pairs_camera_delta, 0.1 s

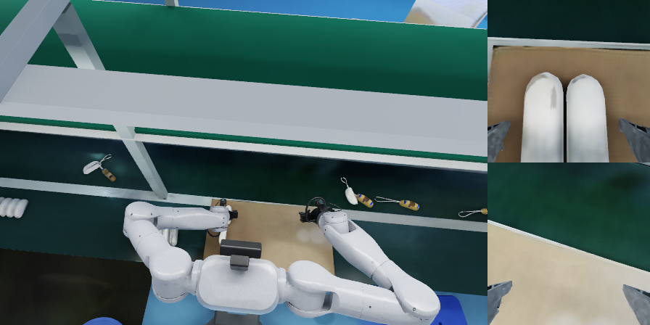R 296 215 1242, -13 -6 99, 98 -17 12, 82. L -97 256 1406, 1 8 100, 100 5 -1, 83. Camera 1395, 2 -50 -87

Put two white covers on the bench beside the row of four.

L: position x=+0 y=+2 z=+8 rotation rx=-0.1 ry=+0.2 rz=+0.3
